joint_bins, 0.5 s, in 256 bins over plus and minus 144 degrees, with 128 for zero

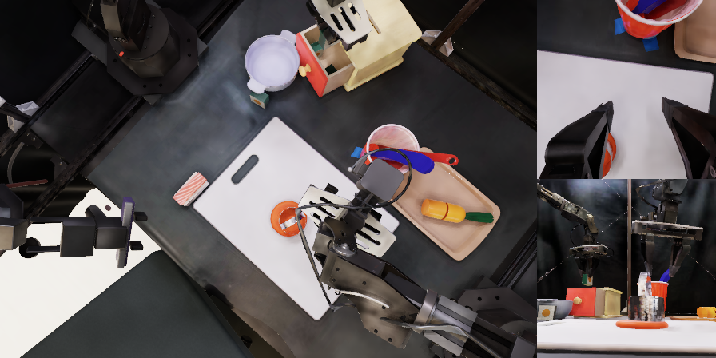R joints 12 12 12 -31 71 105, 9 -65 116, 49 8 -87, 17 -99 1, 47. L joints 30 1 14 8 69 -41, 215 161 152, 16 -4 -99, 35 94 1, 21. Camera -106 10 705, 8 10 -99, 66 -75 -2

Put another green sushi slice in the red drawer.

128 128 128 128 128 128 226 128 129 129 128 126 128 0
